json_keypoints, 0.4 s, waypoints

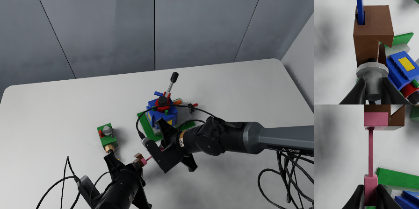R 255 -5 102, 30 39 -87, 74 48 47, 11. L 195 80 128, 64 -26 -72, 73 48 48, 17. Camera 10 48 710, 55 -8 -83, -14 -99 0
{"right": {"points": [218.6, -52.3, 206.6, 243.1, -12.7, 95.0, 266.1, 2.4, 109.7]}, "left": {"points": [118.1, 112.1, 213.7, 209.0, 89.1, 136.5, 181.9, 71.6, 118.7]}}

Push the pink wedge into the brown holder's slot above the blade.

{"right": {"points": [206.6, -33.2, 205.0, 235.0, 9.6, 96.0, 249.7, 19.3, 105.5]}, "left": {"points": [118.2, 112.0, 213.8, 202.9, 85.0, 132.6, 188.2, 75.5, 122.9]}}
